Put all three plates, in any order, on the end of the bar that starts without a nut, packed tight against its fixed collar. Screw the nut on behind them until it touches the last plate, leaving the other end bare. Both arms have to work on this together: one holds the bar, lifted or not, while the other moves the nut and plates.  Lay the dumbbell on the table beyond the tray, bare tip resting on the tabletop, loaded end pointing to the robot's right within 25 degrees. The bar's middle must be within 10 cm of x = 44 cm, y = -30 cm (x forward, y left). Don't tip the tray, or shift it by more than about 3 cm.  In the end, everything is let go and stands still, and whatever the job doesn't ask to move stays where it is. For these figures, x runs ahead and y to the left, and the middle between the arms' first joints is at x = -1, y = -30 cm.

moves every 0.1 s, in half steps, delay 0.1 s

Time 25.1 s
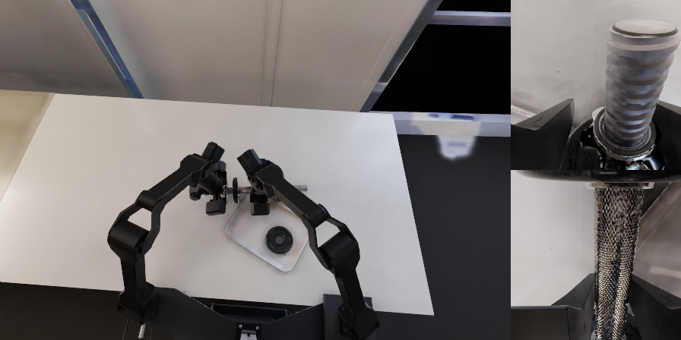C565 R504722335487597523505524403021 L478724329533594497496505600055

L498512508
L496504522
L498502528
L497500524
L498462511
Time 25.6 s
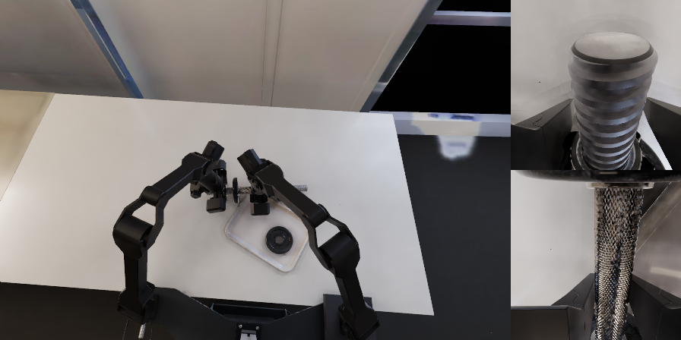C565 R504722335487596523505524403021 L478727333533594496496505600055

L498422504
L500436500
L501476494
L500500493
L500502493
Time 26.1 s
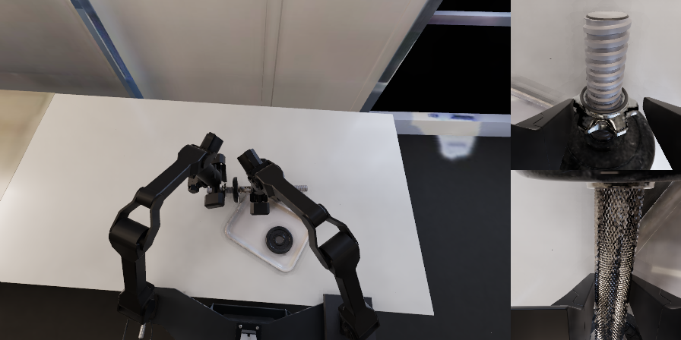C565 R504722335487596523504524403021 L478717333533594496496506600055

L499500491
L499500491
L499500496
hold
hold
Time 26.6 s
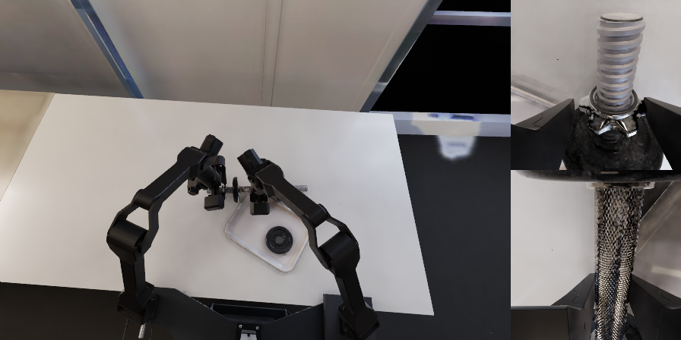C565 R504722335487596523504524403021 L478717331533594496496506600055

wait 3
L500500493
L501498484502504499500
L501510487
L499522496
L498530497
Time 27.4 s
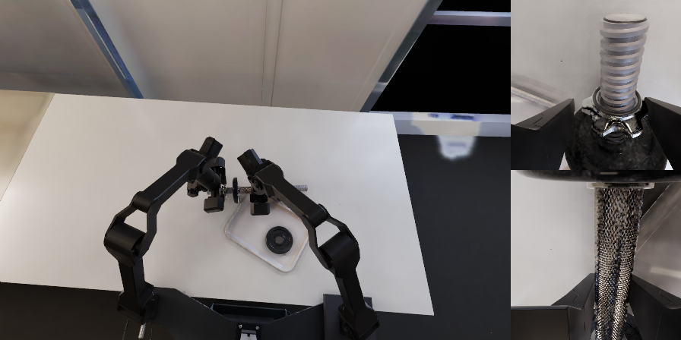C565 R504722335487596523505524403021 L477718330534594497497504600055

L498534497
L499532498
L501532497
L499524498
L500512510
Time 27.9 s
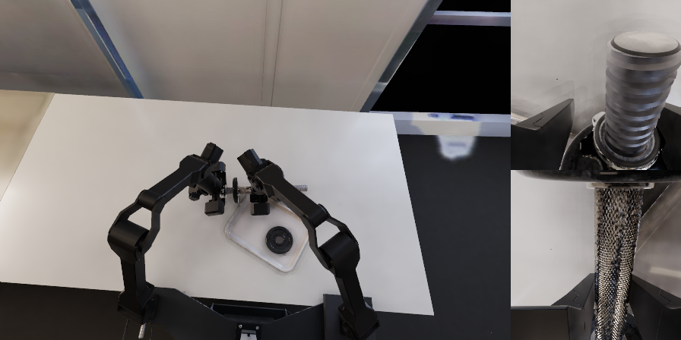C565 R504722335487596523505524403021 L477725329534594497497505600055

L499502523
L498500533
L497500524
L500462510
L498422504
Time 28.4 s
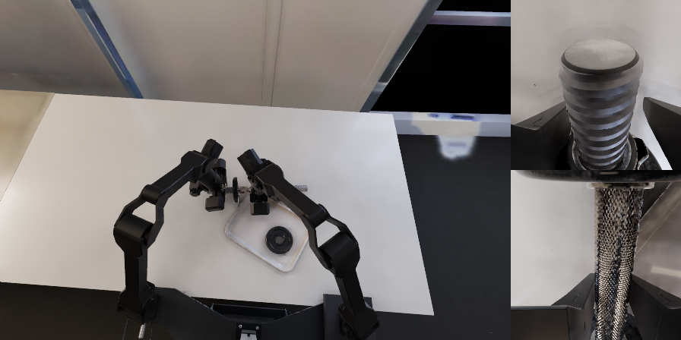C565 R504722335487596523504524403021 L477726334534594496498506600055

L499438491
L499476481
L499502471
L500502478
L499510491
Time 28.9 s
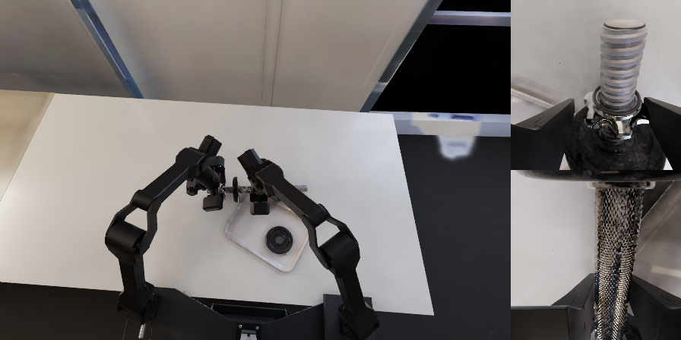C565 R504722335487596523505524403021 L477717331534594497498504600055

L499524496
L499530496
L499532498
L499530498
L499532498
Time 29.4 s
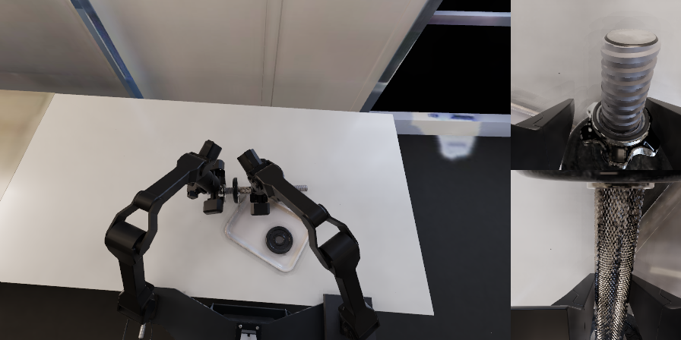C565 R504722335487597523505524403021 L476722330534594497498504600055

L501524497
L501512512
L497504524
L497498531
L499498523
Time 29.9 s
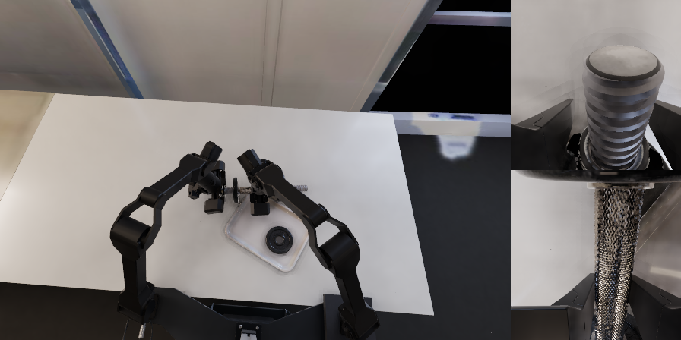C565 R504722335488597523505524403021 L476726332534594496497505600055

L500462510
L498424504
L499440491
L500476478
L499500471
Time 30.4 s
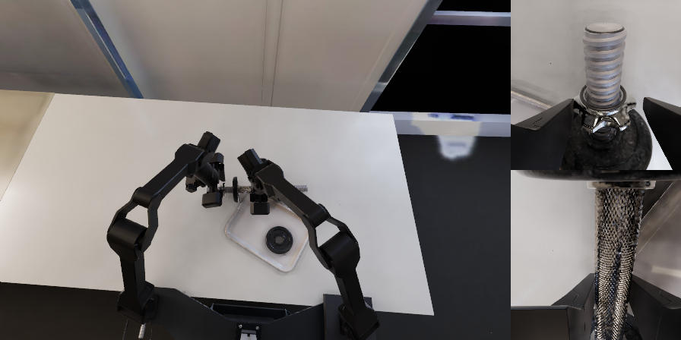C565 R504722335487596524504524403021 L476716333534594496498505600055

L500502478
L499510491
L501524497
L501532497
L499534496
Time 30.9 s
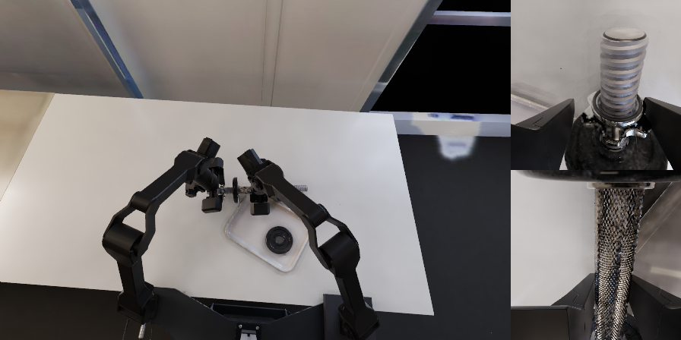C565 R504722335487596523505524403021 L476719330534594498498503600055

L498532497
L499532498
L499524498
L498512511
L500502524
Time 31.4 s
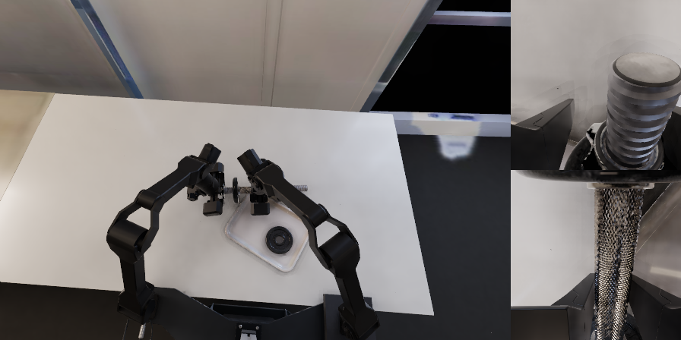C565 R504722335488597523505524403021 L476726330534594496498505600055

L499500530
L499500523
L500462510
L498422504
L497436492
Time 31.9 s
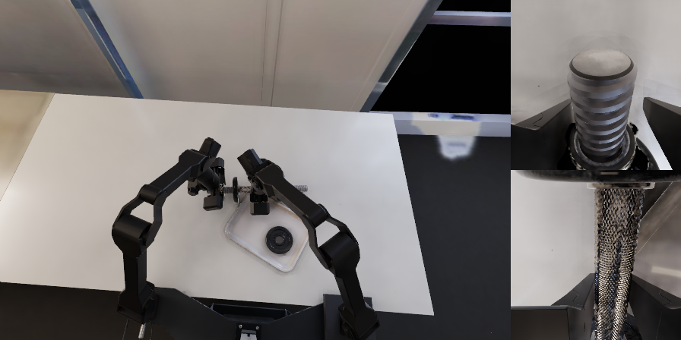C565 R504722335488596524504524403021 L476722333533594495498506600055

L498476480
L499500471
L500502478
L500510493
L499524496
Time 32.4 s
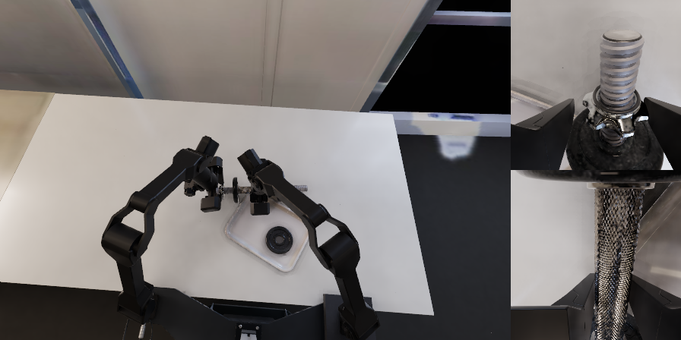C565 R504722335487596523505524403021 L475717330534594497498504600055

L499530496
L499532498
L500532500
L499534498
L501524497
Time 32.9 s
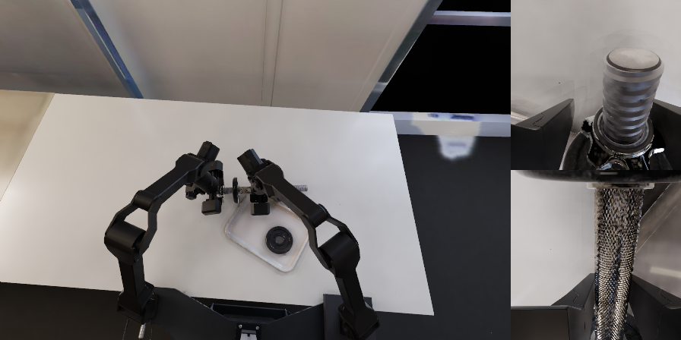C565 R504722335487597523505524403021 L475724330534594497498504600055

L500510510
L497502524
L498500533
L499500523
L498462511
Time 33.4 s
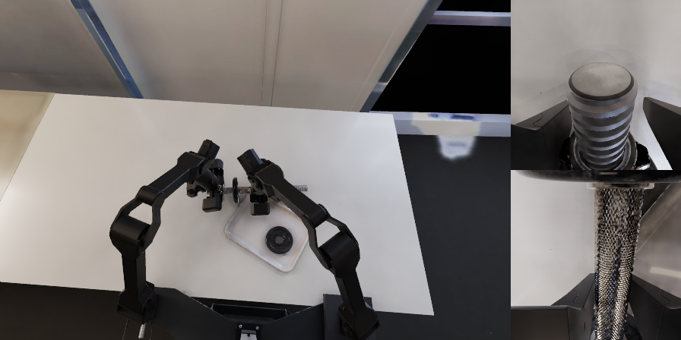C565 R504722335488596523505524403021 L475726333534594496498505600055

L498420504
L499438491
L499476481
L499502471
L498502477
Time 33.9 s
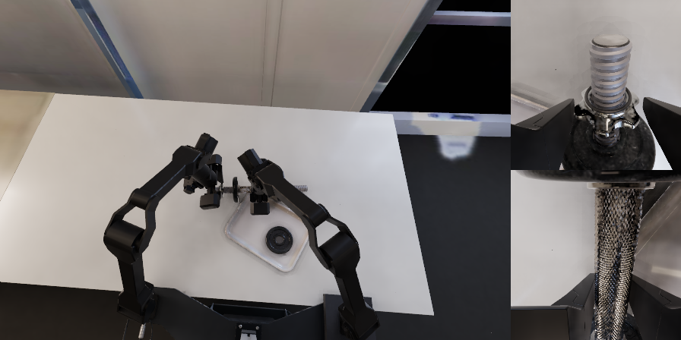C565 R504722335487596523504524403021 L474717332534594496498505600055

L499512491
L501524497
L501530497
L501532497
L499532498
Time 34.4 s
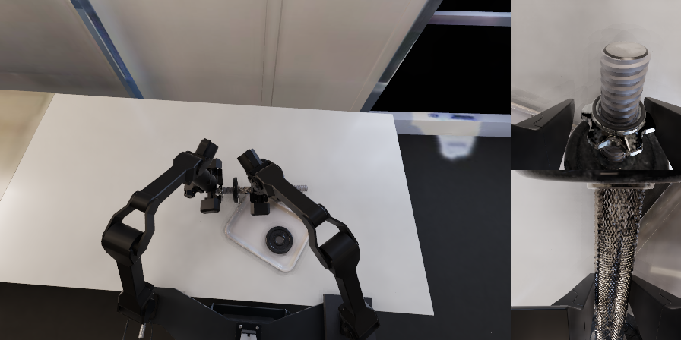C565 R504722335487596523505524403021 L474720330534594498498503600055

L499532498
L499526498
L498514511
L499502523
L497498531
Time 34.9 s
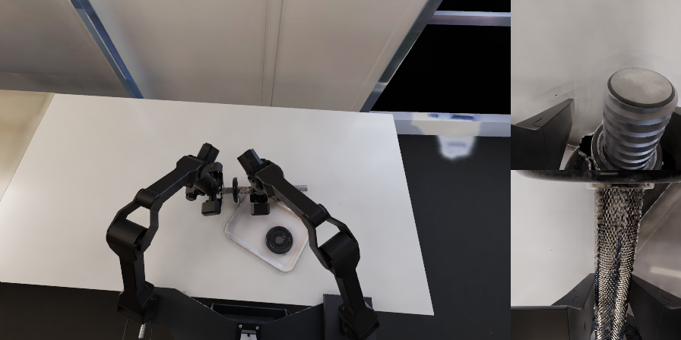C565 R504722335487597523505524403021 L474726331534594496497505600055

L499500523
L500462510
L498422504
L499438491
L498476480
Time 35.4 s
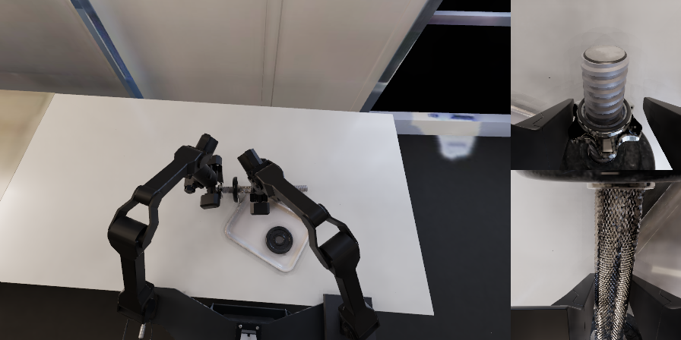C565 R504722335488596524504524403021 L474718333534594495498506600055

L499502471
L500502478
L499510491
L499522496
L499530498
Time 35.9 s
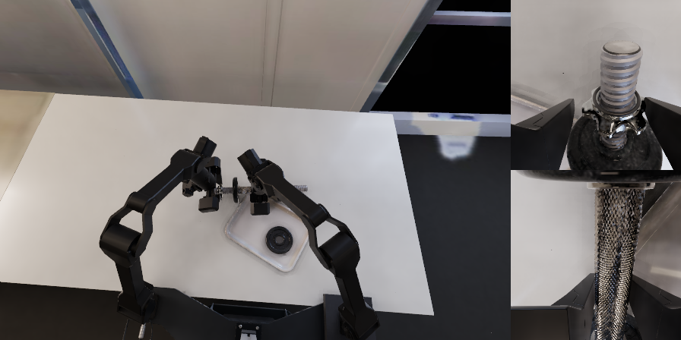C565 R504722335488596523505524403020 L474717330534594498498503600055

L501532497
L499532498
L499534496
L499526498
L498512511
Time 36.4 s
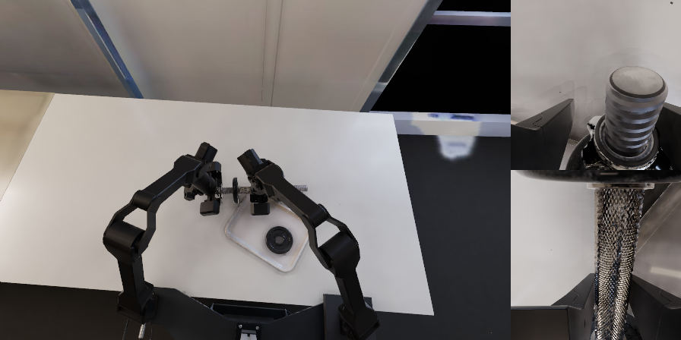C565 R504722335488597523505524403020 L473725329534594497498504600055

L499502523
L499498530
L500498524
L498462511
L498422504
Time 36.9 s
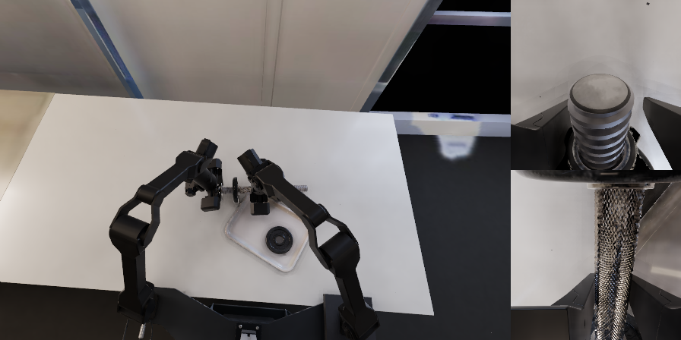C565 R504722335488596523504524403020 L473725333534594496498506600055

L499438491
L499474481
L499502471
L500502478
L500512490
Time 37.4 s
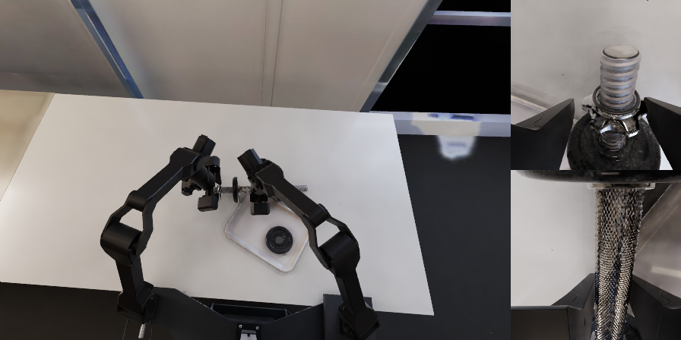C565 R504722335487596523505524403020 L473716330534594497498504600055

L499524496
L501530497
L499532498
L499532498
L498532497
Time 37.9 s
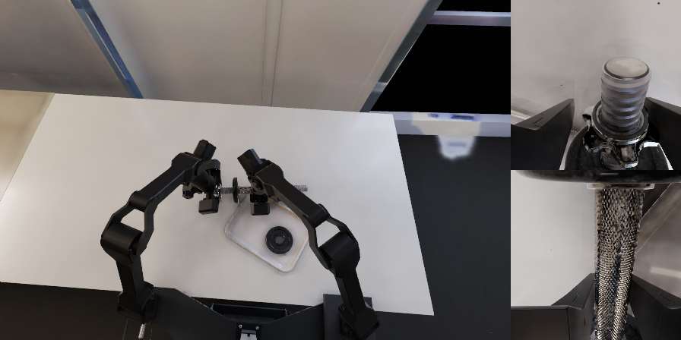C565 R504722335488597523505524403020 L473722330534594497498504600055

L499524498
L500512510
L499504523
L499498530
L497500524
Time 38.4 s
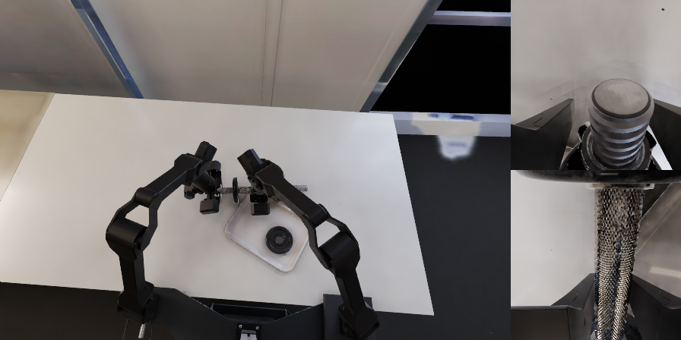C565 R504722335488597523505524403020 L473726332534594496498505600055

L500462510
L498422504
L499436491
L499476481
L499502471
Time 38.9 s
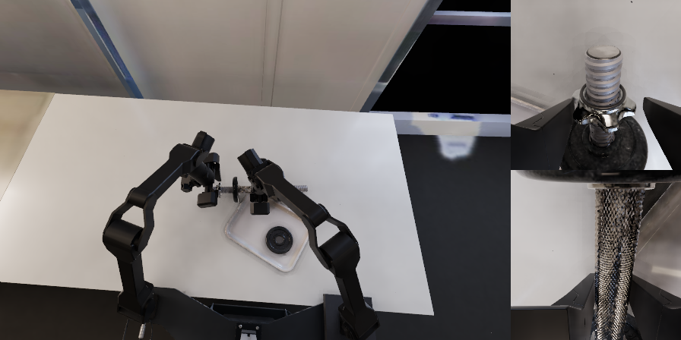C565 R504722335487596523504524403020 L472716333534594496498505600055

L500502476
L499512491
L501524497
L501530497
L498532497
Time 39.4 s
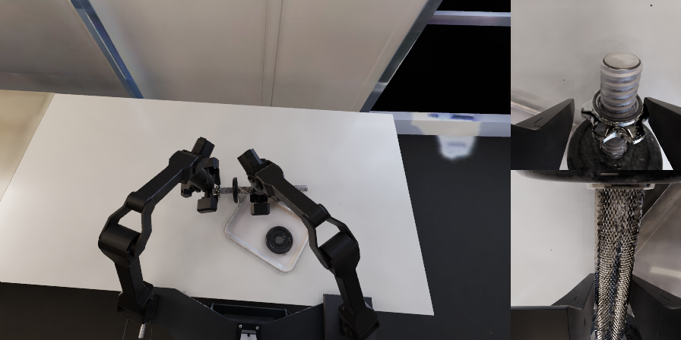C565 R504722335488597523505524403020 L472719330534594497498504600055

L499532498
L499532498
L499524498
L498512508
L499504523
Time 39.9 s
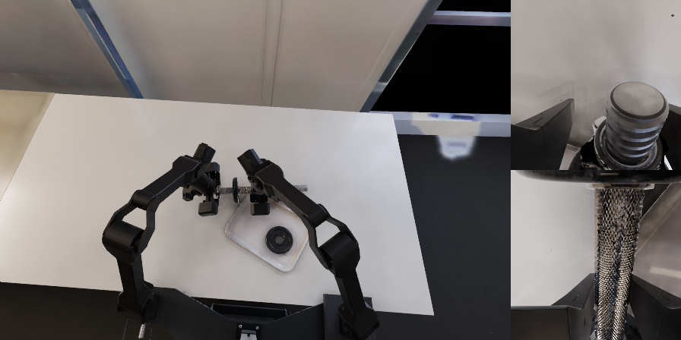C565 R504722335488597523505524403020 L472726329534594496498505600055

L497500531
L499500523
L500462510
L498422504
L498438501
